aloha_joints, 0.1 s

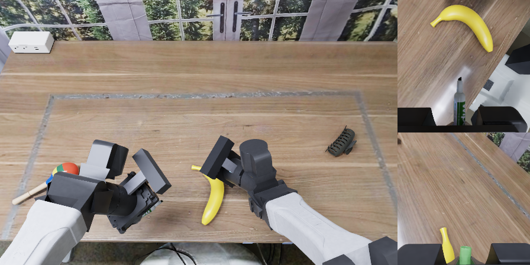R joints 17 111 61 16 -22 -36, 462 -63 55, 62 59 -52, 78 -54 31, 14. L joints -15 96 77 -56 17 39, 311 140 118, 17 -35 -92, -84 -54 5, 14. Camera 151 -4 765, 50 -1 -87, -4 -100 -1
[-0.269, 1.667, 1.337, -0.969, 0.297, 0.676, 0.19, 0.302, 1.938, 1.064, 0.274, -0.385, -0.625, 0.19]

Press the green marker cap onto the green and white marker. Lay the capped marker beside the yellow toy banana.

[-0.294, 1.693, 1.380, -0.923, 0.255, 0.619, 0.00, 0.265, 1.815, 0.869, 0.596, -0.646, -1.053, 0.00]
